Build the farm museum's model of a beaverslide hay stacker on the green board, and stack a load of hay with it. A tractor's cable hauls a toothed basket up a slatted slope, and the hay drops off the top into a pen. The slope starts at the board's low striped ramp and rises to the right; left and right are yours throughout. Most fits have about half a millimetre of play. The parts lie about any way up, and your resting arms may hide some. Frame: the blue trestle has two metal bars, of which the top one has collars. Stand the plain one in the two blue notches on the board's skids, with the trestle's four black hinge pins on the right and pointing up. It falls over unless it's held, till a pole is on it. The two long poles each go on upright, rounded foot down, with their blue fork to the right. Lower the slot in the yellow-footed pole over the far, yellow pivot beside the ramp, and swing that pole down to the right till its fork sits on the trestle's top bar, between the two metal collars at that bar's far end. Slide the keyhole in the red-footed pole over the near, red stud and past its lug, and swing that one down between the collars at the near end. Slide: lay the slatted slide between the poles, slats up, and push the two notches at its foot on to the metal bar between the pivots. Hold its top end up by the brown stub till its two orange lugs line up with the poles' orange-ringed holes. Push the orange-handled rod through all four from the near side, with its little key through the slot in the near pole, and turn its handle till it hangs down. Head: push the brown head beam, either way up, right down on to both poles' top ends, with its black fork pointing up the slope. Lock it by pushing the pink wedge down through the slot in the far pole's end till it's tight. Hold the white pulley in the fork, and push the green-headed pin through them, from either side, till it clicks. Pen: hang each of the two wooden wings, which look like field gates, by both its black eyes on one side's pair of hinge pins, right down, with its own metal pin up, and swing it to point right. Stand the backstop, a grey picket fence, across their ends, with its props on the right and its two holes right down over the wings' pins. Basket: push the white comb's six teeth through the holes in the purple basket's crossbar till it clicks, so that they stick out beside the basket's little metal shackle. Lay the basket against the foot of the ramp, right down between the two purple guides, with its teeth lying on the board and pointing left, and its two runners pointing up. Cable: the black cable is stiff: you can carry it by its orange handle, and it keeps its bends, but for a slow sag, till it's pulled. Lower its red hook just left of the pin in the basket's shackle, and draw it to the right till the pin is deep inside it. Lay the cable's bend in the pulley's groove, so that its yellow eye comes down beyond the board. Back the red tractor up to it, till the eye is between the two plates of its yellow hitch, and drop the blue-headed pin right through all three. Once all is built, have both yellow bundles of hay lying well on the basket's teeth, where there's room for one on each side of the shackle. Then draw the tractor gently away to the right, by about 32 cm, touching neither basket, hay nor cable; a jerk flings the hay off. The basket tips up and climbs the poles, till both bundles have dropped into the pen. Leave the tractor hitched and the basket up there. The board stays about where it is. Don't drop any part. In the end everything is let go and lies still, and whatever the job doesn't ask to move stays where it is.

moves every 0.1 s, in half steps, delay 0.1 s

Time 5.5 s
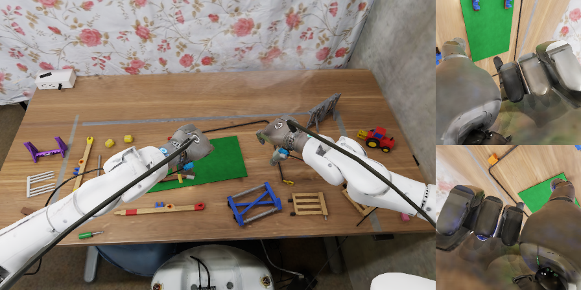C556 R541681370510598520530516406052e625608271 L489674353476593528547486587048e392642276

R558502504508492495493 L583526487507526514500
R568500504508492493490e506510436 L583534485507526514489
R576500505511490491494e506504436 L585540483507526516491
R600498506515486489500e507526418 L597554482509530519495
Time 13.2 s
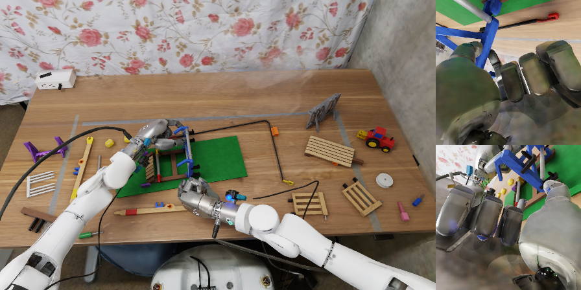C556 R480705357480524595598510518038e598658264 L472703399571568517479498598010e406656273

L502494504
L502494502
L502496502
hold
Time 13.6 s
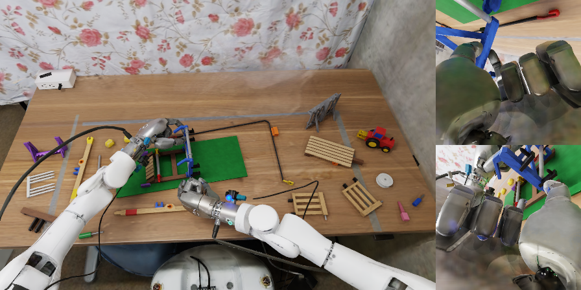C556 R480706357480524595598510518038e598658264 L472702399571568517479497598010e406656273

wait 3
L498502500
L496506500500500498493
L494506500
L494508500500498498493
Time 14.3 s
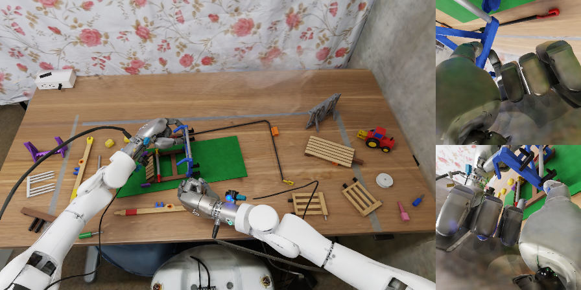C556 R480706357480524595598510518038e598658264 L472702399572567517479497598010e406656274

L498508500
L500510496
L500512496
L500512496
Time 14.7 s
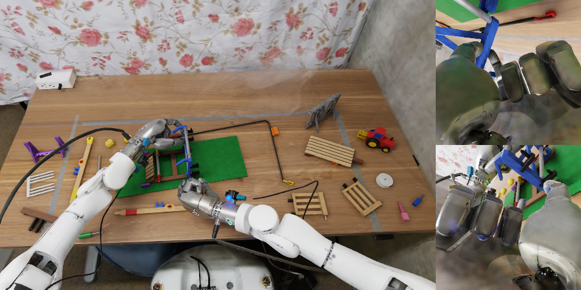C556 R480706357480524595598510518038e598658264 L471703400572567518478497597010e407656274

L502512496
L502510498
L502510498
L500510498
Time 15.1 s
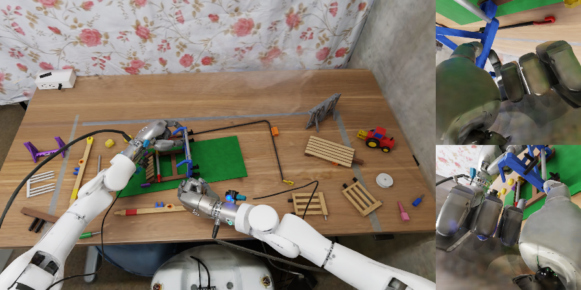C556 R480706357480524595598510518038e598658264 L471705399572567518478497598010e408656274

L500508498
L498508498
L498506498
L498506498
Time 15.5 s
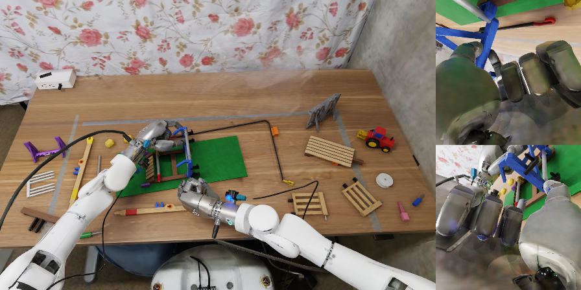C556 R480706357480524595598510518038e598658264 L471705399572567518478497598010e408656274

L500506498
L500506498
L498506498
L500506498
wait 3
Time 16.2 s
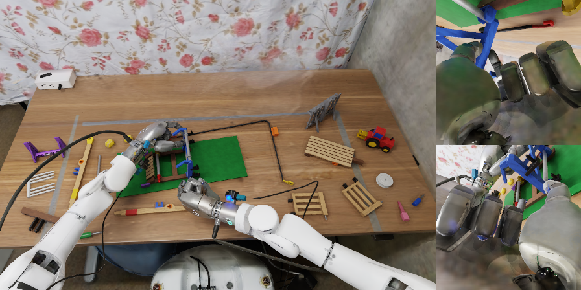C556 R480706357480524595598510518038e598658264 L471706399572567518478497598010e408656275

L500502500
L500506500
L500508500502500502493
L500510500
L500506500
hold
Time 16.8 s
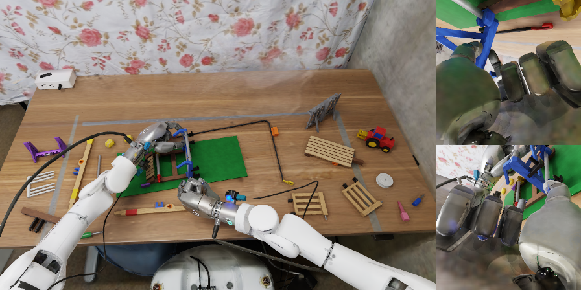C556 R480706357480524595598510518038e597658265 L471707399572567519478496598009e408656275

hold
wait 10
R495502518498500500492
R492504532498500500492
R494502530
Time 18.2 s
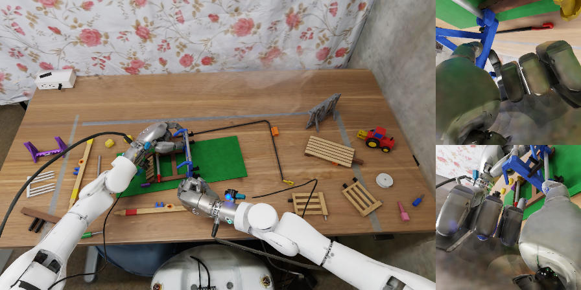C556 R479706360480525595598510518030e596658266 L471707399572567519478496598009e409656275

R494504524
R495504520
R495502522498500500500
R497502518
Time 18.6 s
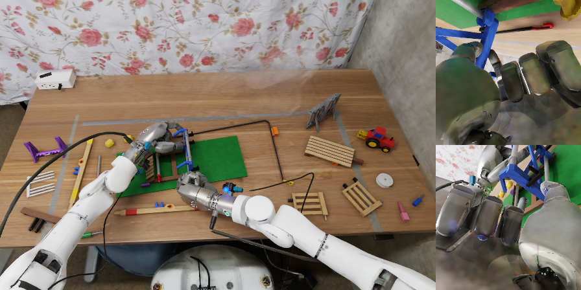C556 R478707364480525595598510518030e594659269 L471707399572567519478496598009e409656275

R497502514
R497504510498500500494
R497504510498500500494
R497502512500500500493
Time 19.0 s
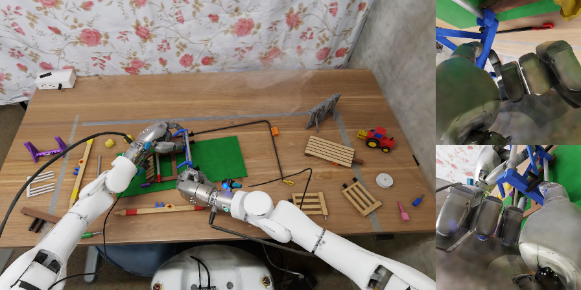C556 R478707367480526594598510518024e592659270 L471707399572567519478496598009e409656275

R497502512
R498502506500500500479
R500500502500500500481
R498500500500500500490
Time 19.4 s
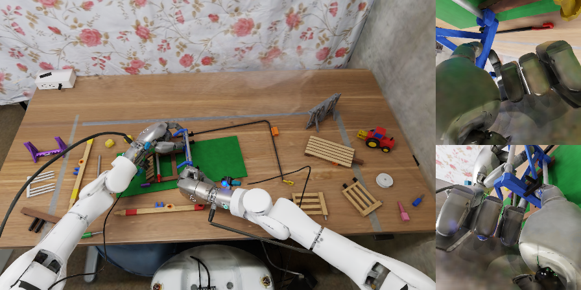C556 R478708368480526594598510518012e592659271 L471707399572567519478496598009e409656275

R498500500500500500490
R500500500500500500490
R500500500
R498500500
R498500500
R500500500
R500500498
R500500498
R500500500
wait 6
L498502500500500500516
L498502500500500500516
L500504498500500500512
L504498498
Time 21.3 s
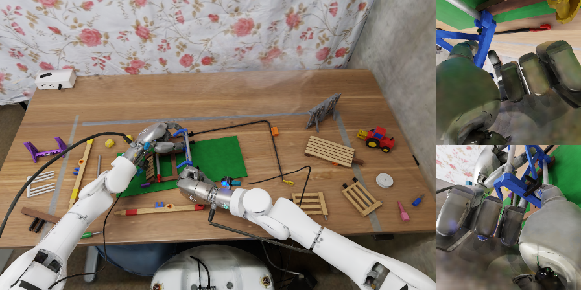C556 R478708368480526594598510518012e592659271 L471708399571567519478496597021e409656275

L504498498
L502498498
hold
hold
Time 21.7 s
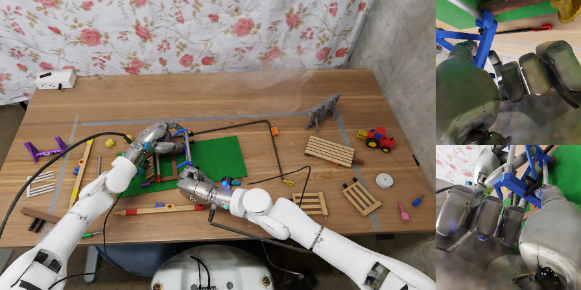C556 R478708368480526594598510518012e592659271 L471708399572567519478496598021e408656275

hold
R500500500 L492490497
R500502500 L484482497
R500504498 L468468494
R500504498502500500490 L456456493
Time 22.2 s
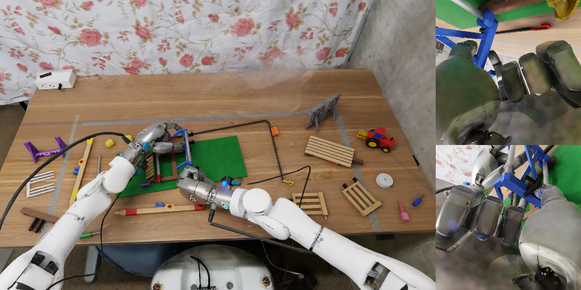C556 R478708368480526594598510518012e592659271 L469705398572567518479497598021e405656272

L437464486498488504500
L427476479494478506500
L410498462488464507505
L397508455485452511505
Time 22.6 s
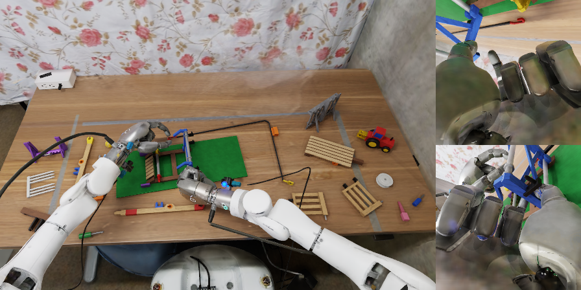C556 R478708368480525595598510518012e591660271 L453702394565571525464501593023e398655260

L389512449483448513507
L393508449483448511505
L389506453483446511506
L389510453483446511500
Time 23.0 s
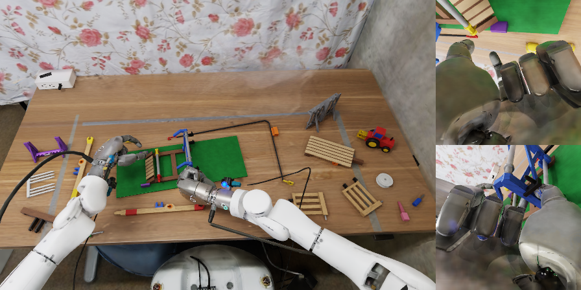C556 R478708368480525595598510518012e591660271 L430707384546581536431507572031e394655246

L391508455483446511506
L389510455483446513500e518514497
L390510459483448513500e521516513
L392512461483450511500
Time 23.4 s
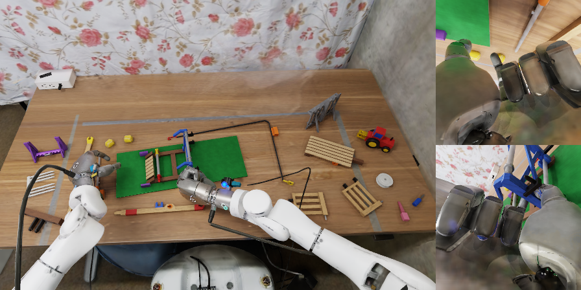C556 R478708368480525595598510518012e591660271 L406711374523590538408507539036e398659243

L404510466485454511500
L410508470487458511500
L427506477490466507500
L443512478490470503500
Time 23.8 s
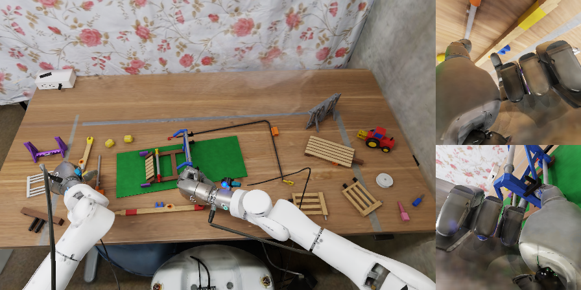C556 R478708368480525595598510518012e591660271 L389712368505594534401501512036e407664248

L459516481492476501500e581532515
L469516484494482500500e553518513
L482506493496492500500
L490498499
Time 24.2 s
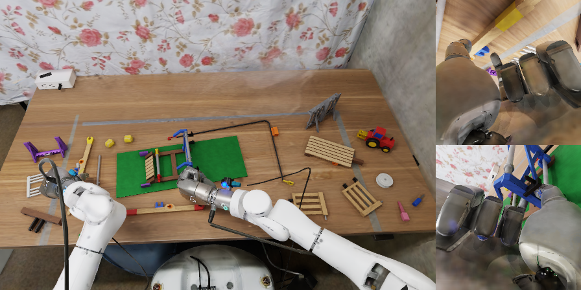C556 R478708368480525595598510518012e591660271 L383715365501595530400501500036e418668250

L494496502
L496496502
L498496502
L498496502
hold
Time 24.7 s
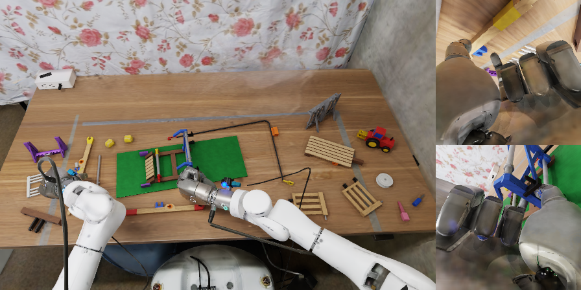C556 R478708368480525595598510518012e591660271 L383715365501595530400501500036e419668250

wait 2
L498510504500500500491
L497520508500500500491
L499524508e540510501
L500518506e542512501
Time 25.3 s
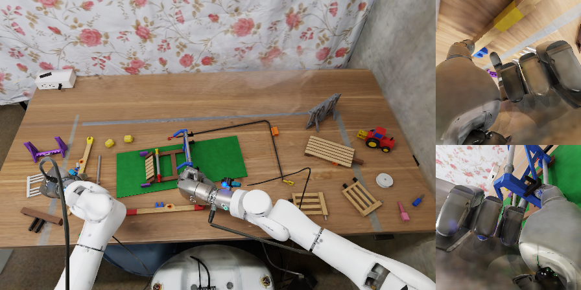C556 R478708368480525595598510518012e591660271 L382717367499595531400499500028e421669251

L500520500
L496518498
L498514502
L500516502500498500494e536506500
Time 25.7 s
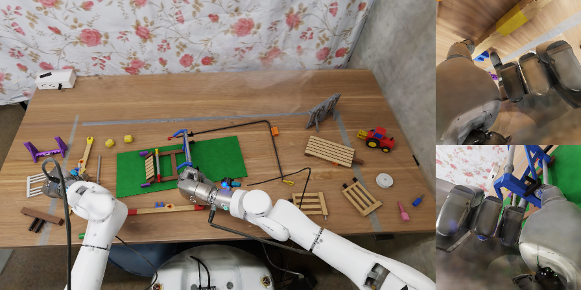C556 R478708368480525595598510518012e591660271 L382720367500595530400500500028e426670251

L500514504500498500494e542506503
L502514500500500496476
L496504498500500498479
L498502496500500500489
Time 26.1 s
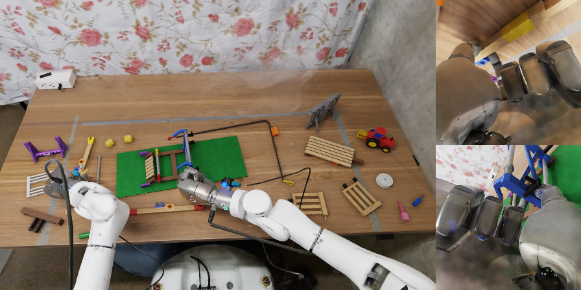C556 R478708368480525595598510518012e591660271 L382721368500595530400500500013e430671251

L500502498500500500489
L500504498500500500489
hold
hold
hold
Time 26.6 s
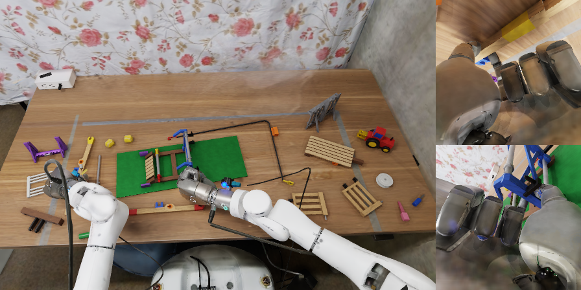C556 R478708368480525595598510518012e591660271 L382721368500595531400500500013e430671251

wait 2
L500482498
L500462498
L506440504500504506490
L513428513501510510490e496500498
L529432520501524522490e503504478
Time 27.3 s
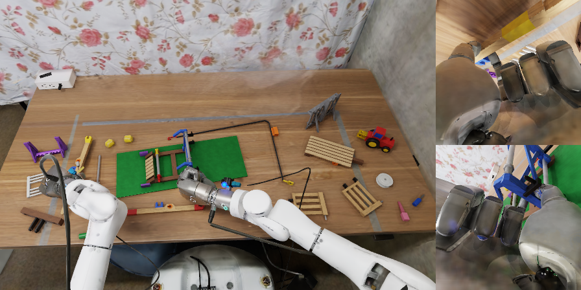C556 R478708368480525595598510518012e591660271 L382712368497596529400497502013e426670249

L543448519500536532490
L547458515497542540490
L549454517497542542490
L551456517497542542490e462492462
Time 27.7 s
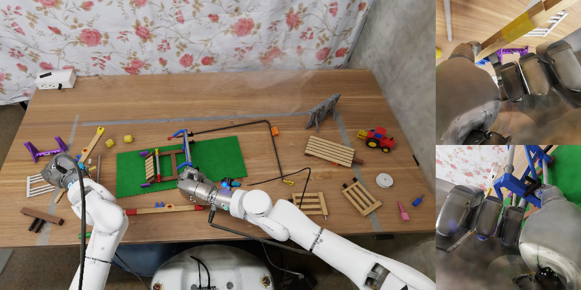C556 R478708368480525595598510518012e591660271 L390703371481593530408472527013e422670243

L553456517497544542490e456488463
L551460515495544540490
L547458517497542542490
L549458519497542542490
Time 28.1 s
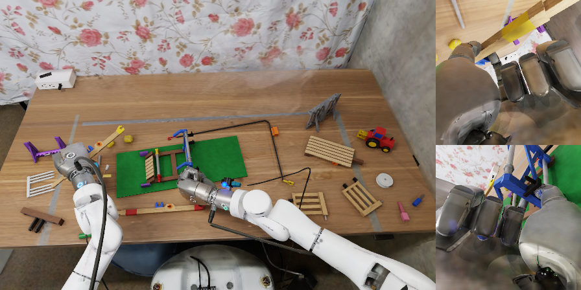C556 R478708368480525595598510518012e591660271 L398695374464586536431450553013e412666237

L551462517497544542490
L549460517497544542490
L549462515497542542490
L549462517497542542490
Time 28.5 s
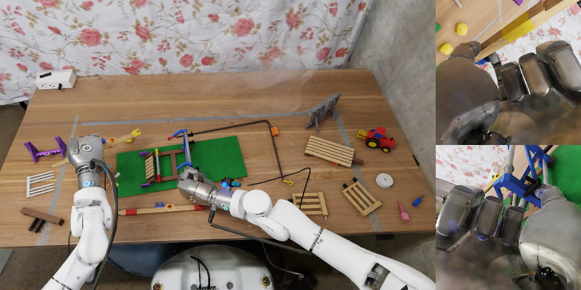C556 R478708368480525595598510518012e591660271 L407689377452575546467437570013e399659235

L549462517497542542490
L549462517497544542490
L549462517497544540490
L547462519497542540490
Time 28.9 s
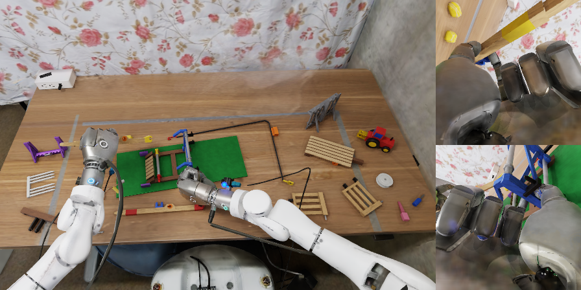C556 R478708368480525595598510518012e591660271 L416684380448563559508436576013e387648237

L545460519499542542490
L545462519499542542490
L545464519499542542490
L547466519499542542490
